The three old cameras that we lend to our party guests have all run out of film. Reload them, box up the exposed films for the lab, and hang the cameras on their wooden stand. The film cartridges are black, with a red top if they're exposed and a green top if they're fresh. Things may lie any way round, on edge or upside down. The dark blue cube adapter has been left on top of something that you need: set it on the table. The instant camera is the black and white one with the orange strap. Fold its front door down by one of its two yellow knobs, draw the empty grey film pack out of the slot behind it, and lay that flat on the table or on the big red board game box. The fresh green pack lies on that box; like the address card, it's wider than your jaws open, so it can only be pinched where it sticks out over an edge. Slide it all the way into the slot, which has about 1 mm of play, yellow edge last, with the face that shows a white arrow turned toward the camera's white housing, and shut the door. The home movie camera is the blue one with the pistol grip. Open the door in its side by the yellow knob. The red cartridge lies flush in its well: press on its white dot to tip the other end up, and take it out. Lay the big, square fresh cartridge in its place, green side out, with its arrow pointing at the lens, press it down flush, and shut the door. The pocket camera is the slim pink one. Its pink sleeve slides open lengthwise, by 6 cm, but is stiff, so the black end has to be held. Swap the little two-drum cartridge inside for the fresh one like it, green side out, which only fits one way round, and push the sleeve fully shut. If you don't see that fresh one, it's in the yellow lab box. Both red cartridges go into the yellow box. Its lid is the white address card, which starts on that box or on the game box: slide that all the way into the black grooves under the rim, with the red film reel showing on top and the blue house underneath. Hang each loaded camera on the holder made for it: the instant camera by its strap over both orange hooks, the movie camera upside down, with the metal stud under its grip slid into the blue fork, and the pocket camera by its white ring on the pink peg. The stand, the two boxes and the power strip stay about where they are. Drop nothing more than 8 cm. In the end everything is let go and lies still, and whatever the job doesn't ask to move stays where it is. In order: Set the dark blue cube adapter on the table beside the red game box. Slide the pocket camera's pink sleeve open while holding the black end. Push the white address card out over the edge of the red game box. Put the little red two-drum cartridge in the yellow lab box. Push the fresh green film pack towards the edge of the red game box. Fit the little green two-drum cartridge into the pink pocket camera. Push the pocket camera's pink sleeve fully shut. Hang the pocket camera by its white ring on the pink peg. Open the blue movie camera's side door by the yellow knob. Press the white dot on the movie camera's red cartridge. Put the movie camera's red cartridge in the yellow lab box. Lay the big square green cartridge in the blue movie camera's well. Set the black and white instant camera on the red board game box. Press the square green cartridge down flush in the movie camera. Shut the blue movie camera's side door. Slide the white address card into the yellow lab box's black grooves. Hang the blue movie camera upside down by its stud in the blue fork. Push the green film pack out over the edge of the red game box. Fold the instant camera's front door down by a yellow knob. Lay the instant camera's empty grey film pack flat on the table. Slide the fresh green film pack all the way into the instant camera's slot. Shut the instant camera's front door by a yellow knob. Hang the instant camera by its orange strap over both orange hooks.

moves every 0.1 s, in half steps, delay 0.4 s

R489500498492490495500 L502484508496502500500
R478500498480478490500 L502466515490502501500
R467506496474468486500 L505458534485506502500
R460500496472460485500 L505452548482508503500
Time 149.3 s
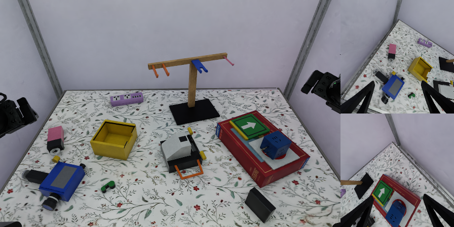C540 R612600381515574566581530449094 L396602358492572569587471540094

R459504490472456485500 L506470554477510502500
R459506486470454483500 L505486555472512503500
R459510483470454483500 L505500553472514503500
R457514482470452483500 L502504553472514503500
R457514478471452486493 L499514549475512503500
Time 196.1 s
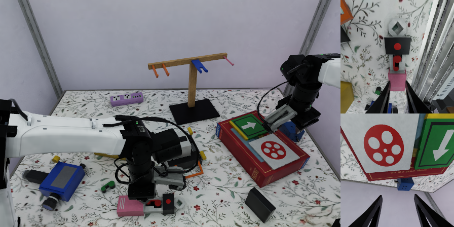C540 R599629379517597519459490590060 L481647329500600499505499400030

R525534468481504488500
R525530468483504489500
R520526472485504490500
R514518478487502494500
R509508486492502497500
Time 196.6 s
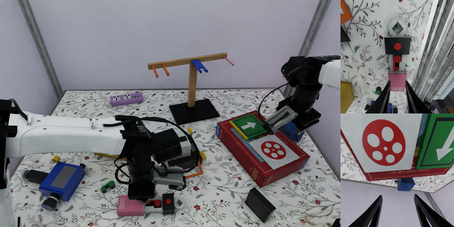C540 R600630379518597519458491590060 L481647329500600499505499400030

R504502490
R503500492
R499500494
hold
hold
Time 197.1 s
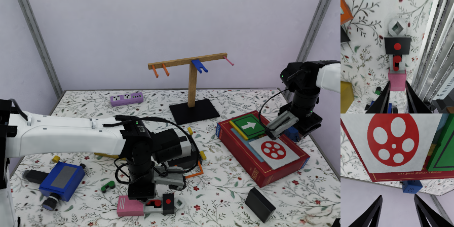C540 R603633376523597513459498591060 L481647329500600499505499400030

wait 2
R497514501 L501510503
R497530501501502498500 L502520504
R498542503 L502528504
R497542512 L502534504
R497532519507502497500 L502534504
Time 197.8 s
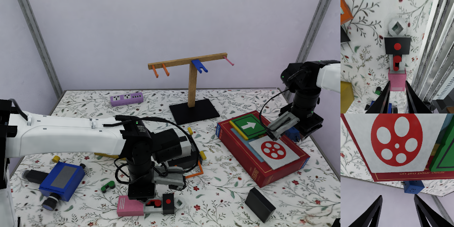C540 R603634376523597511460499591060 L481647329500600499505499400030

R495526523508502498500 L504536505
R493522522508502498500 L504538505
R492522516507502500500 L502542504
R493516515506502499500 L500536504
R493514515507502500500 L498534503497500505500
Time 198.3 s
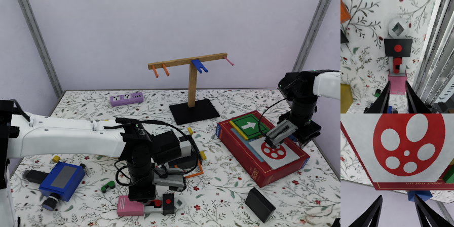C540 R604641374524597508460502592060 L481649329502600500505500400030

R493514515507502500500 L500534504
R491516514506502499500 L500536504497500505500
R491512514506502499500 L498536503
R490508515507500500500 L495530504
R491506514506500499500 L495524504
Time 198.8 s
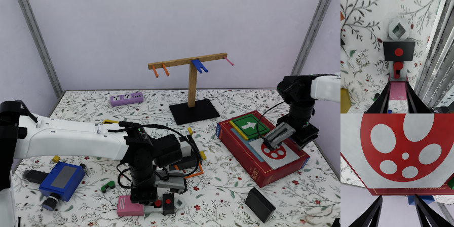C540 R604644374524597508461502592060 L482652329502600499505499400030

R490504512506500499500 L495522504
R491502511 L496522502
R490502512 L496522502
R491504511 L494518501
R495502508 L494512501
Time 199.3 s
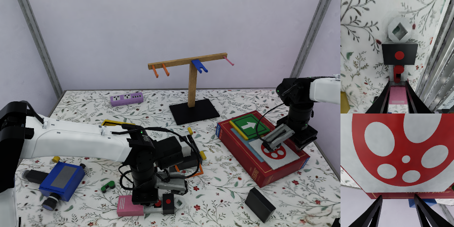C540 R604645374524597508461502592060 L482654329501600499505499400030

R497502505 L497502501
R498502503
R498502503
hold
hold
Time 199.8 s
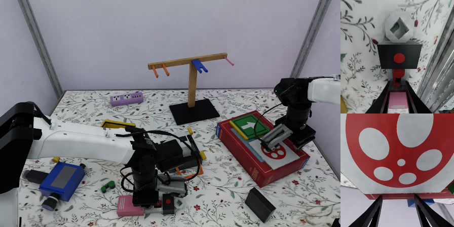C540 R603646374525596509461501592060 L482657329499600498505498400030

hold
R491502499 L499498502500500500495
R486500496 L499498502500500500495
R478500493 L499498502500500500492
R476500489 L500498500500500500492
R475500484 L500498500500500500492
R477500481 L500498500500500500492
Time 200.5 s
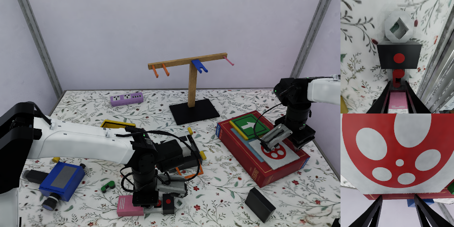C540 R603646375525596510462501592060 L482657329499600498504498400027

R476500478 L501500498500500500492
R473500476 L503498499500500500494
R469500474497500505500 L502498501501500498494
R466500471496498507500 L503498499501500498495
R463500469495498508500 L503498499501500498495
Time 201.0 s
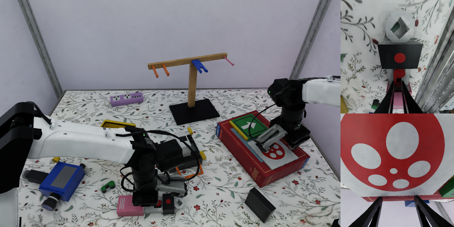C540 R599646375527596512461499592060 L482657330499600498504498400014

R461500468494500510500 L500500500500500500506
R459500467493502512500 L500500500
R459500464493502512500
R459500464493502512500
R460500463491502514500
